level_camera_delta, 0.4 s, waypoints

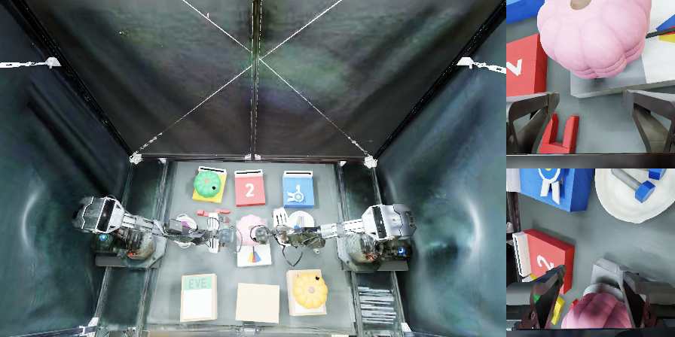R 114 1139 318, -19 84 51, 19 54 -82, 61. L -83 1146 280, 64 72 27, 1 34 -94, 64. Camera 1244, 1 90 44, 100 -1 0

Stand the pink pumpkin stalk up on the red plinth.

R492492484438507516501 L501503500499501501501
